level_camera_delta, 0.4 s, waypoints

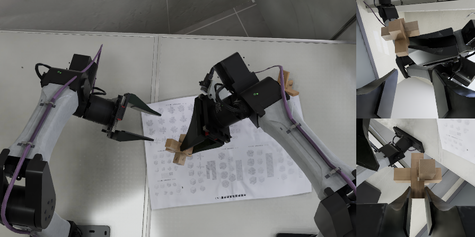R 23 865 84, -73 62 -30, 69 67 -27, 19. L -61 850 126, 90 37 -25, 30 -6 95, 53. Camera 1028, 0 99 17, 100 0 0

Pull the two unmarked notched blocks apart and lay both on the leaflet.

R498488513512502501481 L500499493492501500501
